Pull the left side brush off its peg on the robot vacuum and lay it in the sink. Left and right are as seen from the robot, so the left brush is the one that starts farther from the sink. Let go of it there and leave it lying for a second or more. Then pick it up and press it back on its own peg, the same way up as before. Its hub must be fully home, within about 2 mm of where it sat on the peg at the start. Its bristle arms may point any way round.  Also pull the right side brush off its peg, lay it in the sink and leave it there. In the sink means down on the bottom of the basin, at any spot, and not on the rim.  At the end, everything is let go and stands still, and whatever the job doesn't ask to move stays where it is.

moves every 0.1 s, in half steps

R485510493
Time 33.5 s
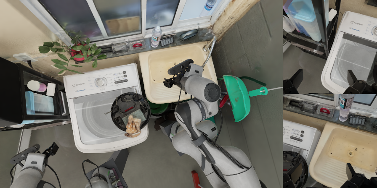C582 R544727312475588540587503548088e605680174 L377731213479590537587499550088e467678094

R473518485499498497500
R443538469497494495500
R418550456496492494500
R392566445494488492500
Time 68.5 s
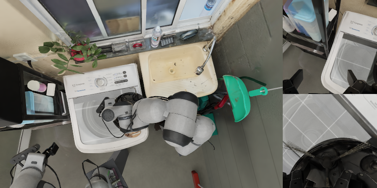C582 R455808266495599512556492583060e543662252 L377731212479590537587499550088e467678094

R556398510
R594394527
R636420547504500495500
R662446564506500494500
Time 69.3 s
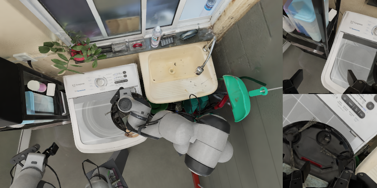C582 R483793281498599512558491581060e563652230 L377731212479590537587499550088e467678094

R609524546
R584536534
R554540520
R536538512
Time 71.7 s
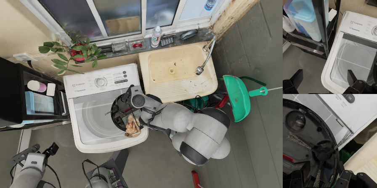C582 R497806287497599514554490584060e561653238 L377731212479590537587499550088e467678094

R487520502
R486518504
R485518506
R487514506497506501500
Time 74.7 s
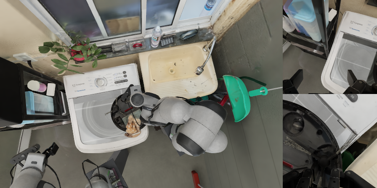C582 R495810287497599512556491583027e559655245 L377731212479590537587499550088e467678094

R502498501500500500471
R502498501500500500475
R502498501500500500475
R502498501500500500475
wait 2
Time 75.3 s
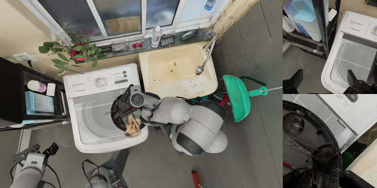C582 R495810287497599512556491582025e559655245 L377731212479590537587499550088e467678094

hold
hold
R503494499
R503488499
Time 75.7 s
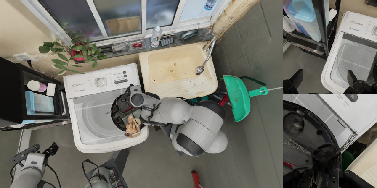C582 R495809287497599512556492582025e559654244 L377731212479590537587499550088e467678094

R503476497
R503466497
R504456495
R504448493
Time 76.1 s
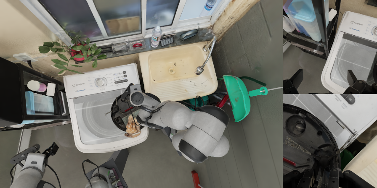C582 R495805288497599511556492582025e560653239 L377731212479590537587499550088e467678094

R506456489
R506466487
R508482490
R507494492
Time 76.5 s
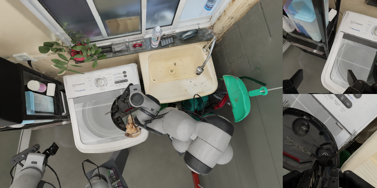C582 R495799287497599513556491582025e564652231 L377731212479590537587499550088e467678094

R506504494
R506508494
R504508493
R504508495
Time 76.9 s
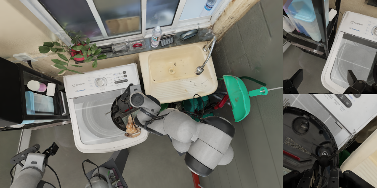C582 R495799287497599513556491582025e564652230 L377731212479590537587499550088e467678094

R501506496
R499506497
R498504499
R498504499
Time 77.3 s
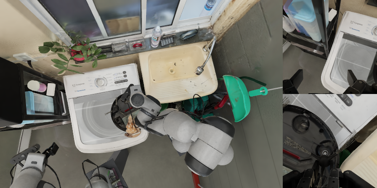C582 R496799286498599513556491583025e564652230 L377731212479590537587499550088e467678094

R497504501
R496504501
R496502501
R496502501
R496502501
R496502501
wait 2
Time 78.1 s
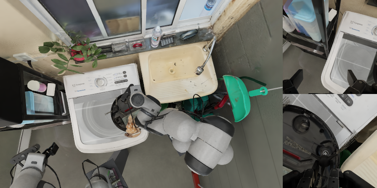C582 R496800286497599512556491583025e564652230 L377731212479590537587499550088e467678094

hold
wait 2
R510490514
R521480526
R543466554500494500490
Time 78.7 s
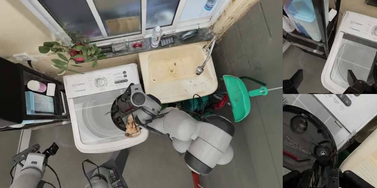C582 R497799288497599512555492583025e565652231 L377731212479590537587499550088e467678094

R564454576501490498490
R586458598499480496490
R602466607497472495490
R609476616494464494490
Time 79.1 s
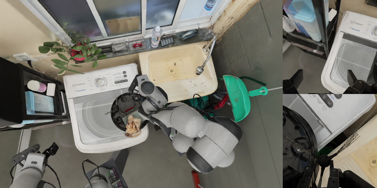C582 R506795301496599512548491587025e568652231 L377731212479590537587499550088e467678094

R610484620492460493490
R607490622490454492490
R603496622490452492490
R600508624490450492490
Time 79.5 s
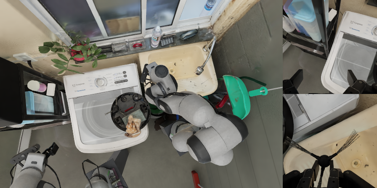C582 R526793322496600509524492597025e571652238 L377731212479590537587499550088e467678094

R598516625488450492490
R596536624488450492490
R592552625488452492490
R584582616488454492490
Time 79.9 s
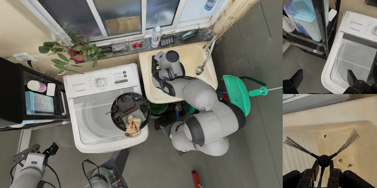C582 R542797339498600505499495600025e569655251 L377731212479590537587499550088e467678094

R574604607488458492490
R559632589489468494490
R545648580492476497490
R528664562496486499490
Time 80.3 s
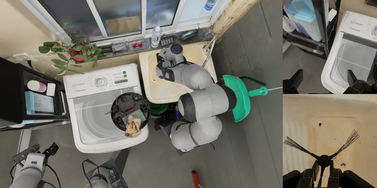C582 R553814351501600501483499598025e567664271 L377731212479590537587499550088e467678094

R515672549497494501490
R503670537
R495666528
R489652526
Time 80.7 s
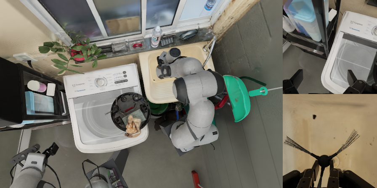C582 R556839353502600500480501598025e564679289 L377731212479590537587499550088e467678094

R486642523
R486626523
R486614523
R486598523
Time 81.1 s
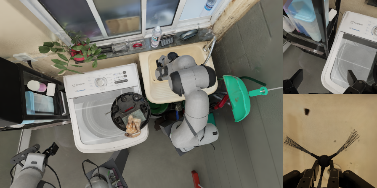C582 R556858354502600499480501598025e562693299 L377731212479590537587499550088e467678094

R486586523
R485570520
R486558518
R484542518
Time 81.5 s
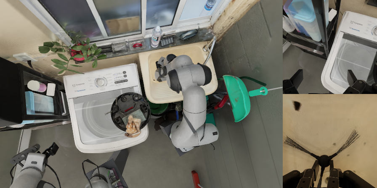C582 R557868355502600499480501598025e562702304 L377731212479590537587499550088e467678094

R484530516
R485518514
R484508511
R484502511
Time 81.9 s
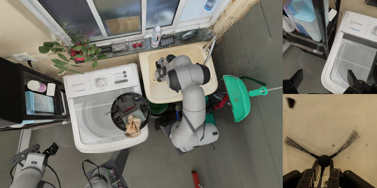C582 R557871356502600499480501598025e561706305 L377731212479590537587499550088e467678094

R484500510
R484500510
R485500508
R487500506
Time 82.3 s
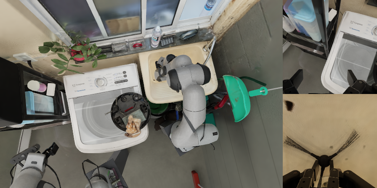C582 R555871356501600500481500598025e562706305 L377731212479590537587499550088e467678094

R492500504
hold
hold
hold
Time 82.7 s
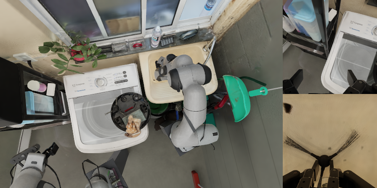C582 R554871357499600500481500598025e563706305 L377731212479590537587499550088e467678094

hold
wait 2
R502498501501498498514
R502498501501498498510
R502496501501500498535
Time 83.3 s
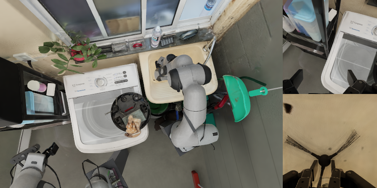C582 R554871357499600500481500598030e563706305 L377731212479590537587499550088e467678094

R502494501501500498529
R503482499501500498522
R503468499501500498513
R503440497
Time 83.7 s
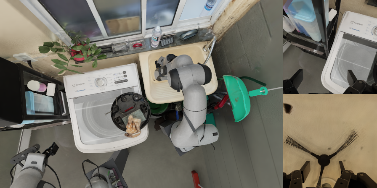C582 R554870358499600500481500598060e563705305 L377731212479590537587499550088e467678094

R503414492
R505382485
R507356473
R507336465494500498500
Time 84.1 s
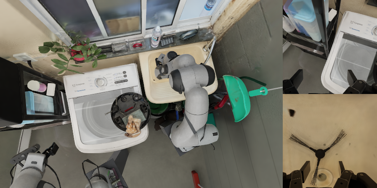C582 R554858360499600503480497598060e564696301 L377731212479590537587499550088e467678094

R509326459494502498500
R511322455494502498500
R511324453494502498500
R512326451494502498500
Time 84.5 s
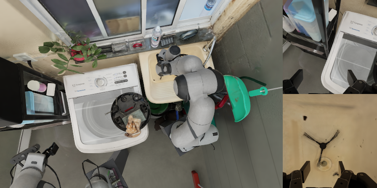C582 R554838360499600502480498598060e566680291 L377731212479590537587499550088e467678094

R512330451494502498500
R512340451494504498500
R509352453
R509374454
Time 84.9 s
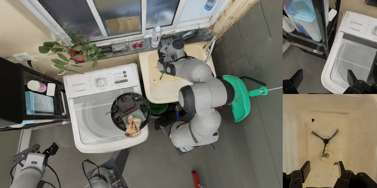C582 R554813359500600501479499598060e568666275 L377731212479590537587499550088e467678094

R508394456
R507420460
R506442462
R505464466
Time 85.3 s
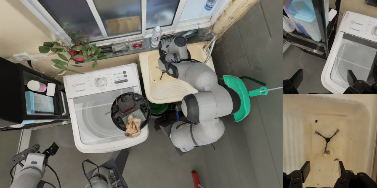C582 R555802357500600501479499598060e570661267 L377731212479590537587499550088e467678094

R506480468
R506488470
R505492472
R504490474
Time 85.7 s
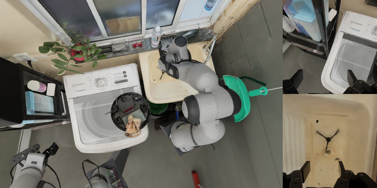C582 R555801356500600501480499598060e570660266 L377731212479590537587499550088e467678094

R504490476
R503490478
R503490484
R501494492
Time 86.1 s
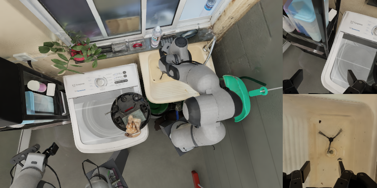C582 R555800353500600500481500598060e571659264 L377731212479590537587499550088e467678094

R501498496
hold
hold
R499502504
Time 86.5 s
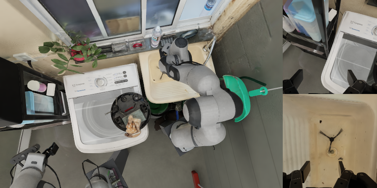C582 R555799353500600500481500598060e571659263 L377731212479590537587499550088e467678094

R499502504
R499502504
R499502504
R499502504
R499502504
R499502504
R499502504
R499502504
R499502504
R499502504
R499502504
R499502504
R499502504
R499502504
R499502504
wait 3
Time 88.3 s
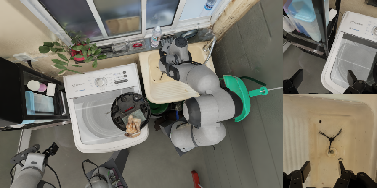C582 R555800353500600499481501598060e571659263 L377731212479590537587499550088e467678094

hold
hold
hold
hold
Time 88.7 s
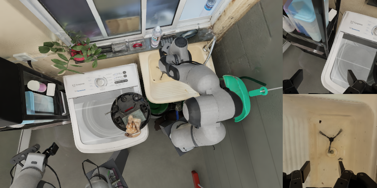C582 R555800353500600499481501598060e571659263 L377731212479590537587499550088e467678094

done
